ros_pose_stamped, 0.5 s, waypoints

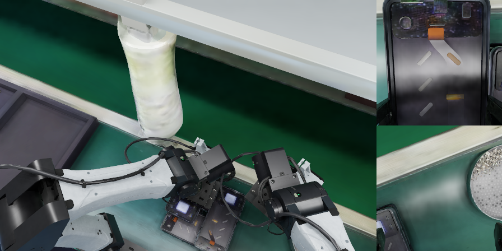R 232 -111 131, 32 -13 -94, -31 -95 2, 96. L 217 97 65, 28 1 -96, -2 -100 -1, 80. Camera -17 3 825, 45 21 -87, 42 -91 0
right_pose: {position: {x: 0.2319, y: -0.1105, z: 0.1308}, orientation: {x: 0.972, y: -0.154, z: 0.171, w: 0.038}}
right_gripper: {position: 0.0961}
left_pose: {position: {x: 0.2169, y: 0.0967, z: 0.0646}, orientation: {x: -0.990, y: 0.011, z: -0.142, w: 0.004}}
left_gripper: {position: 0.0796}

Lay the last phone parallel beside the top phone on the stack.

right_pose: {position: {x: 0.2294, y: -0.1107, z: 0.1337}, orientation: {x: 0.973, y: -0.152, z: 0.169, w: 0.031}}
right_gripper: {position: 0.0982}
left_pose: {position: {x: 0.1860, y: 0.0994, z: 0.0761}, orientation: {x: -0.987, y: -0.009, z: -0.162, w: 0.009}}
left_gripper: {position: 0.0646}
